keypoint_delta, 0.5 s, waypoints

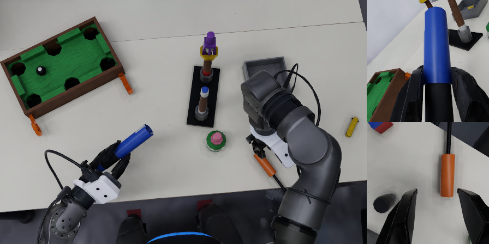R 190 880 179, 26 93 -26, -81 6 -59, 39. L -126 819 162, 57 19 80, 64 51 -58, 28. Camera 946, 0 96 26, 100 0 0

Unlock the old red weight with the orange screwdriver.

R471529484541474490533491488 L500500500482486516518514484
